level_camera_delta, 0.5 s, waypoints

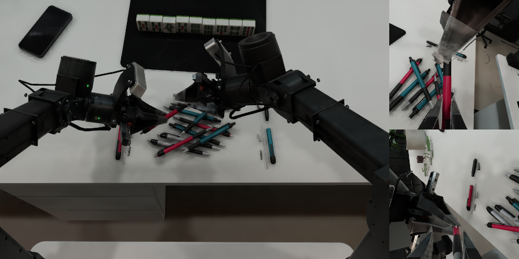R -16 694 340, -86 50 8, 50 86 4, 33. L -66 725 317, 92 38 2, 17 -37 -91, 9. Camera 850, 0 93 37, 100 0 0

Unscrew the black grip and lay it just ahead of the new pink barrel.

R494504484493476489501 L492502498529509495491
